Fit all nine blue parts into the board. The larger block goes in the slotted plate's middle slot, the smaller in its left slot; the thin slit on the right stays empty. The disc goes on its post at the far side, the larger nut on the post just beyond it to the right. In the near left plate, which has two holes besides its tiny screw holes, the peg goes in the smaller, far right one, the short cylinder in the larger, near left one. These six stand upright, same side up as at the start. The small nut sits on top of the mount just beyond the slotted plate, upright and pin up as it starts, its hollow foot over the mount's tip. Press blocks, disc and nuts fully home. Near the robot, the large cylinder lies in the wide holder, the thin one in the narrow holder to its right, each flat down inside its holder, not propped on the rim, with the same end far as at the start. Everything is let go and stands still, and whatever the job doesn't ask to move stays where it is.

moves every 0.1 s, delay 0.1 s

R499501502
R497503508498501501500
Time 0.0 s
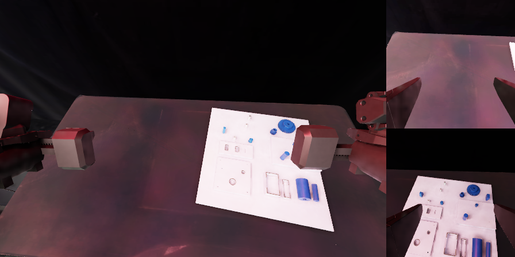C556 R560568295503563578600500497086 L438571297503566575600500496086

R494506516495501503500
R491509524493502504500
R487514530492503504500
R482520536491503504500
R479527539489504504500
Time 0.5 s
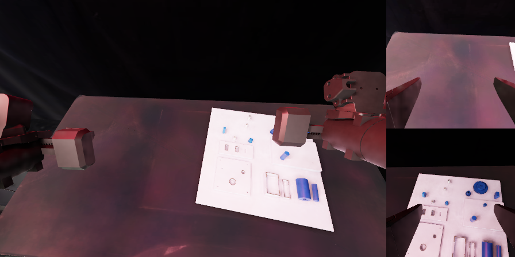C556 R555573306501571571600504494086 L438571297503566575600500496086

R476533541488505504500
R473539541488505503500
R471545539488505502500
R468548535489505501500
R468551530489505500500
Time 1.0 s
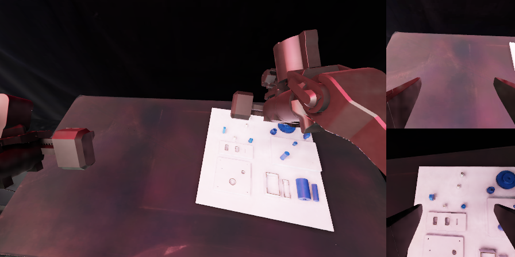C556 R542593325503584554599507485086 L438571297503566575600500496086

R469552525490505500500
R472550520491505499500
R475546514492505499500
R479539509494504498500
R485529506496502499500
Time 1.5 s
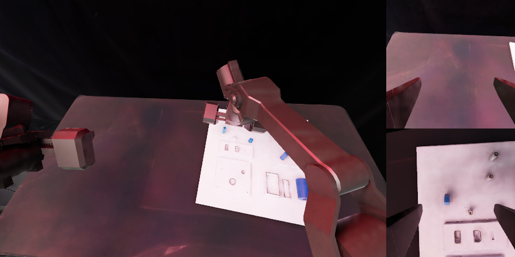C556 R529617335508591540597502477086 L438571297503566575600500496086

R491516504498501499500
R498506502
hold
hold
hold
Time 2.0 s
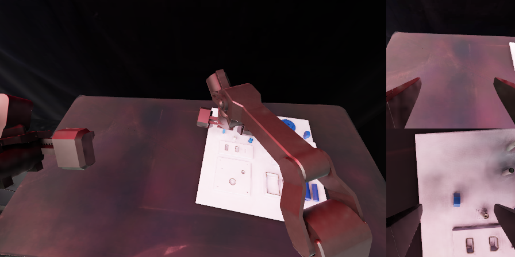C556 R525625336510593536597499475086 L438571297503566575600500496086

hold
R500502501500501500460
R500505502500501500460
R500505503500501501460
R500506503500500501477
R500504503
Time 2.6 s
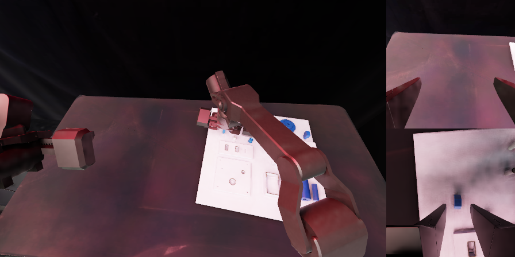C556 R525627337510593536596500473028 L438571297503566575600500496086

R501504502501501500500
R501504501
R500504502
R500504502
R500504502
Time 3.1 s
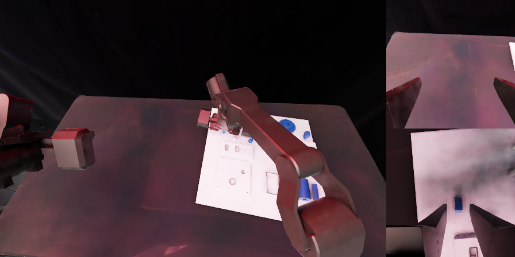C556 R525629338510593536596500473027 L438571297503566575600500496086

R501505502
R501504502500501500500
R501504502
R501503502
R500503502
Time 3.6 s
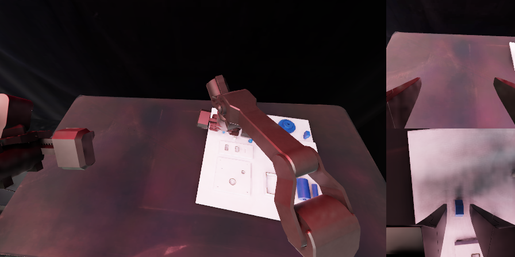C556 R525631339510593536596500472027 L438571297503566575600500496086

R500502501
hold
hold
hold
R500499500500501500473
R500499501500501500473
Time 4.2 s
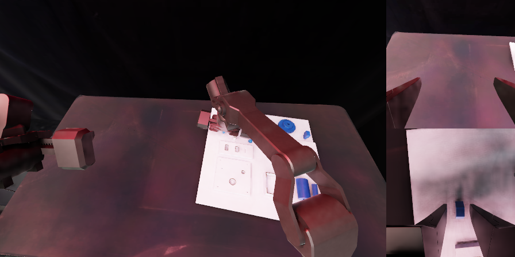C556 R525632339510593536596500472020 L438571297503566575600500496086

R500500501500500500487
R500500500500500500494
R500500499500500500494
R500500500500500500494
R500495499
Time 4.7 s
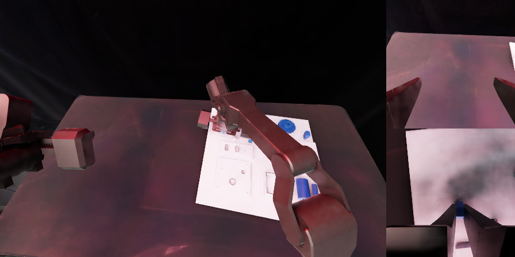C556 R525632339511593536596500471006 L438571297503566575600500496086

R500489497
R500484490
R501482484
R500490488
R500497496
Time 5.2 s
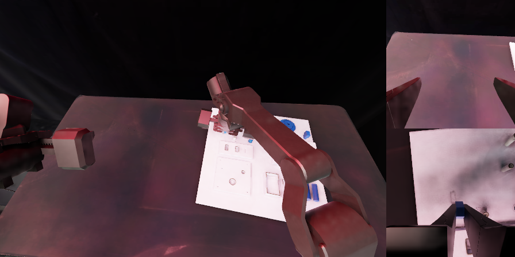C556 R526627336511593536596500472006 L438571297503566575600500496086

hold
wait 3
R500500498
R500502491499498500494
R500504481499495500494
R500506474500494500494
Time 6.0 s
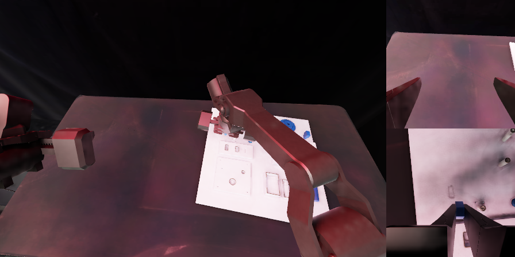C556 R526626333511593536596500472006 L438571297503566575600500496086

R501507472500493500494
R502507474500494500494
R501505482500496500494
R500502492
hold
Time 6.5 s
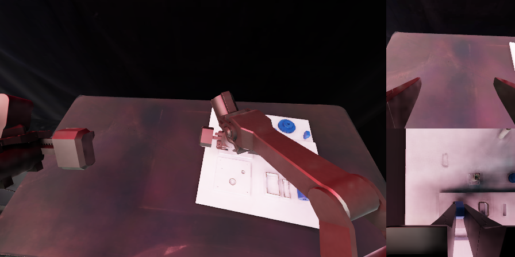C556 R526629321507593536598500481006 L438571297503566575600500496086

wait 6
R500502499
R500504498
R500504498
R500504499
R500504500
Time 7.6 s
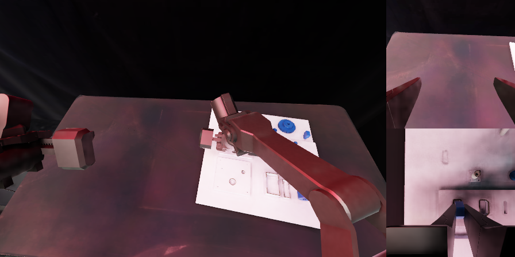C556 R526630320507593537598500482006 L438571297503566575600500496086

R500505500
R500504500
R500505499
R500505500
R500505500
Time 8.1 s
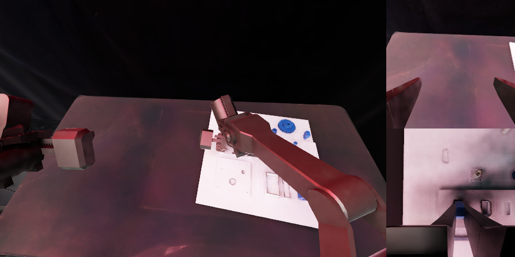C556 R526631320507593537598500482006 L438571297503566575600500496086

R500505499
R500505500
R500505499
R500504499
R500504499
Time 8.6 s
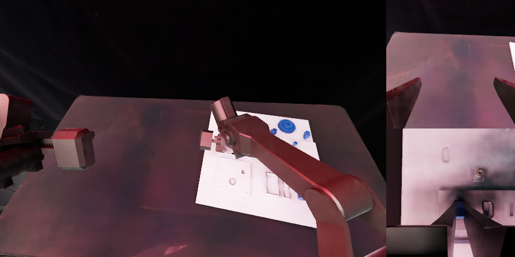C556 R526632321507592538598500482006 L438571297503566575600500496086

R501503499
R501503499
R500503499
R500503499
R500503499
R500503499
R500500499499500500514
R500498499499500500512
R500490499500500500512
R500481499
R508479502500500500513
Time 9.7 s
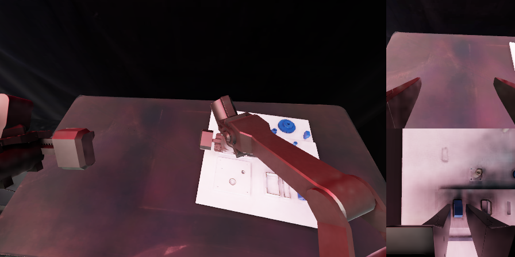C556 R526630320507593537598500482018 L438571297503566575600500496086

R516482504500500500513
R513491503500500500506
R505497502
hold
hold
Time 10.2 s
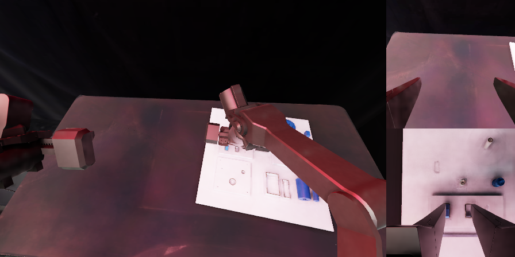C556 R530624322507593537598500482030 L438571297503566575600500496086

hold
R504502501499498500500
R514504504497494499500
R527505509495490499500
R536506510494487499500
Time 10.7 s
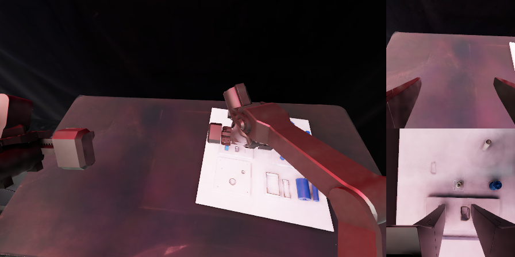C556 R532625322506593536599500485030 L438571297503566575600500496086

R538506510494486500500
R533505508495487500500
R523503505497491500500
R509501502499496500500
hold
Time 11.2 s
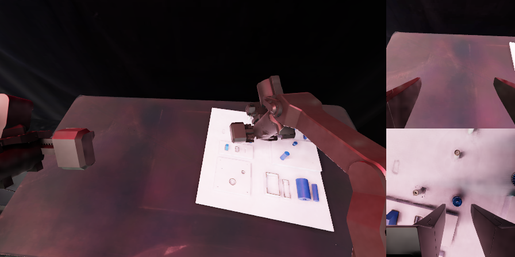C556 R549627326499596528600499506030 L438571297503566575600500496086

hold
hold
hold
hold
R500507502
R499520505
